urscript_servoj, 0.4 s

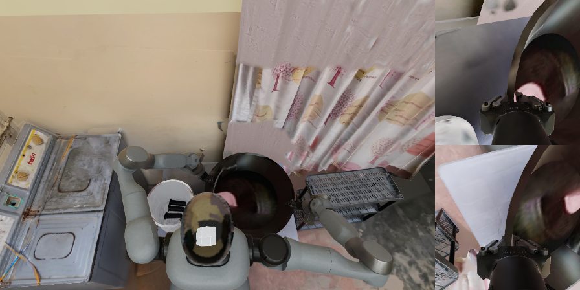R joints -156 6 82 101 -68 32 0, 351 -441 180, 37 32 -87, 21 88 42, 13. L joints -28 -65 106 -84 -150 31 -8, 466 -3 181, -2 -44 -90, -28 -86 42, 12. Camera -176 -17 1560, 56 0 -83, 2 -100 2
servoj([-2.7265, 0.0982, 1.4349, 1.7617, -1.1867, 0.5511, -0.0010]) # right
rq_move(223) # right
servoj([-0.4841, -1.1402, 1.8471, -1.4627, -2.6132, 0.5425, -0.1369]) # left
rq_move(225) # left

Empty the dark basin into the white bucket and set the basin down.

servoj([-2.7572, 0.0555, 1.3926, 1.7151, -1.1715, 0.5245, 0.0392]) # right
rq_move(255) # right
servoj([-0.4352, -1.1775, 1.8572, -1.4068, -2.6026, 0.5651, -0.1119]) # left
rq_move(255) # left
